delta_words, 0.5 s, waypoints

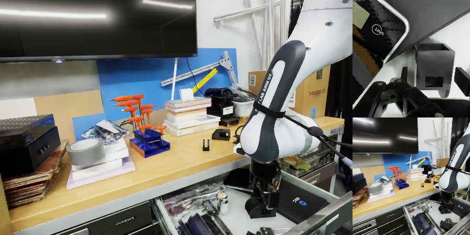R 251 426 483, 0 100 0, 2 0 -100, 64. Camera 652, -2 23 97, 100 7 0

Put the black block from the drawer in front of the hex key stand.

R down 4 away 1 tipaway 0 close 40
